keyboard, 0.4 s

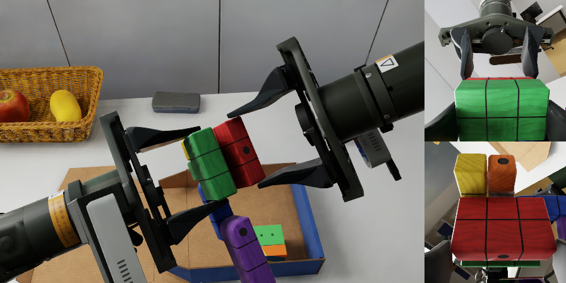R 45 304 263, -85 52 -3, 39 59 -70, 71. L -9 314 244, 91 -11 39, 38 59 -72, 71. Camera 652, 0 75 66, 100 0 0

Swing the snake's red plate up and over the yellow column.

R> r2 s3 q1 x13 L> a1 r2 s2 i1 x16
